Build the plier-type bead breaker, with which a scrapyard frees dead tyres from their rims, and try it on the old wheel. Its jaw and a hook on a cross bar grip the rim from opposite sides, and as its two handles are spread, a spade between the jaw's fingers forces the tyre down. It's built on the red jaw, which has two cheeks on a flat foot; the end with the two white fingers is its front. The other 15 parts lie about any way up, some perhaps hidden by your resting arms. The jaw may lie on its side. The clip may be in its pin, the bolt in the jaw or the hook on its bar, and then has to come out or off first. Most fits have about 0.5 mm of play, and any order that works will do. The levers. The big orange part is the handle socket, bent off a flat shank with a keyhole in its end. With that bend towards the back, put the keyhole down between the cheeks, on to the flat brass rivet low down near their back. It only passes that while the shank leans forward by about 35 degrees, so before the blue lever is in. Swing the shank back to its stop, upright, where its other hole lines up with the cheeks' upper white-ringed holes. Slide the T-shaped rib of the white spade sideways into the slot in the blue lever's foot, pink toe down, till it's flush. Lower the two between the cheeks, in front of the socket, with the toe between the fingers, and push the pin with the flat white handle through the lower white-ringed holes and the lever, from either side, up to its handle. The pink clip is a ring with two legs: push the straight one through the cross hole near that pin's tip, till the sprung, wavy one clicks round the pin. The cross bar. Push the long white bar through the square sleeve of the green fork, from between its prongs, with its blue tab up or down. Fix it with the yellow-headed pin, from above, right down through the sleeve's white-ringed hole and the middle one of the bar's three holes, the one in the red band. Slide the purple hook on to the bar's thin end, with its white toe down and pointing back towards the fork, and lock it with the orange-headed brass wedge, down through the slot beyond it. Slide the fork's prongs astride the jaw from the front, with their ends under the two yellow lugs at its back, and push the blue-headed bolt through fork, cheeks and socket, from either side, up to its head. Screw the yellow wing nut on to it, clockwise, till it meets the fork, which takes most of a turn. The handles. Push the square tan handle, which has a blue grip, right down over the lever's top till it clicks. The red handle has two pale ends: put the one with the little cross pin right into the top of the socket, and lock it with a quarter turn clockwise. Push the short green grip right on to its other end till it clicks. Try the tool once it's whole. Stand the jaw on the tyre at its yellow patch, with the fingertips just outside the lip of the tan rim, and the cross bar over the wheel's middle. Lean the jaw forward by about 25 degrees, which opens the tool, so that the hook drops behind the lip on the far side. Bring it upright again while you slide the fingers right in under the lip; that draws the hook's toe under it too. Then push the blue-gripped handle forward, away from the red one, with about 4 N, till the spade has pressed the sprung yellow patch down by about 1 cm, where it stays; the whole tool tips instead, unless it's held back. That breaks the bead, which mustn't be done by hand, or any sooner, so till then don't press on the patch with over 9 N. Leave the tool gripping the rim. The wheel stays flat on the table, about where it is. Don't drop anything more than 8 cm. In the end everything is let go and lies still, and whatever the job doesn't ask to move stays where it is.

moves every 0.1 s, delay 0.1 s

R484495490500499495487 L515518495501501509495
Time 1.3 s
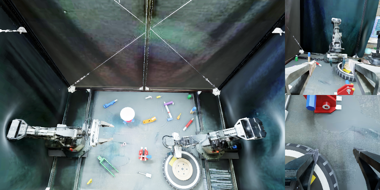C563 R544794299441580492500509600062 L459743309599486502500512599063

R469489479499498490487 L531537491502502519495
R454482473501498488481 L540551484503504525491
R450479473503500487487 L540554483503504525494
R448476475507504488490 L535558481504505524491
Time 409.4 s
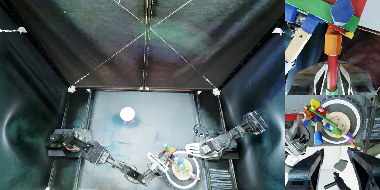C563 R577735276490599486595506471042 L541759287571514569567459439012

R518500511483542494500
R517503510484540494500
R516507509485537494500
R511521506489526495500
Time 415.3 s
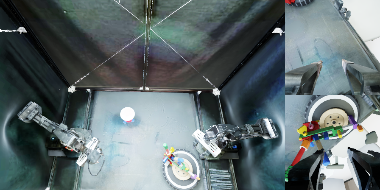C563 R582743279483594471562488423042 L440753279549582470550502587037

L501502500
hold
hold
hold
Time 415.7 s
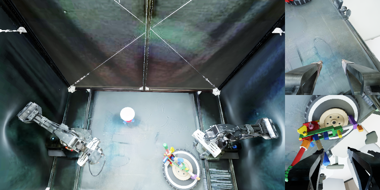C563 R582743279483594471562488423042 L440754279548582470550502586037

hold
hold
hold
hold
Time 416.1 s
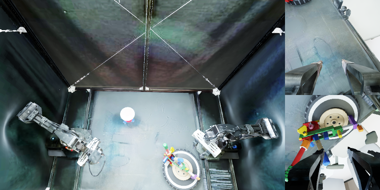C563 R582743279483594471562488423042 L440754279548582470550502586037

hold
hold
hold
hold
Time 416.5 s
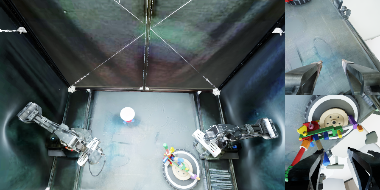C563 R582743279483594471562488423042 L440754279548582470550502586037

hold
hold
hold
hold
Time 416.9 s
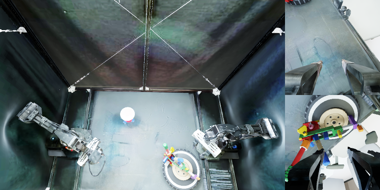C563 R582743279483594471562488423042 L440754279548582470550502586037

done
